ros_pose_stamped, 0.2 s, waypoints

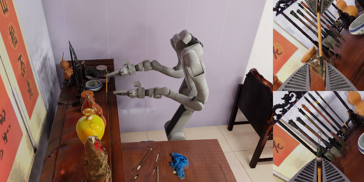R 581 -143 472, 97 3 -23, -15 -69 -71, 8. L 522 -16 385, 98 -19 -8, -18 -62 -76, 34. Camera 517 1572 1486, -8 -82 -56, -99 10 0
right_pose: {position: {x: 0.5807, y: -0.1432, z: 0.4724}, orientation: {x: -0.725, y: 0.303, z: -0.564, w: 0.255}}
right_gripper: {position: 0.0081}
left_pose: {position: {x: 0.5219, y: -0.0165, z: 0.3854}, orientation: {x: -0.634, y: 0.370, z: -0.640, w: 0.227}}
left_gripper: {position: 0.0339}

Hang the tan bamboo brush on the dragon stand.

right_pose: {position: {x: 0.6088, y: -0.1847, z: 0.5125}, orientation: {x: -0.742, y: 0.219, z: -0.594, w: 0.221}}
right_gripper: {position: 0.0000}
left_pose: {position: {x: 0.4954, y: 0.0153, z: 0.3818}, orientation: {x: -0.636, y: 0.371, z: -0.637, w: 0.227}}
left_gripper: {position: 0.0363}
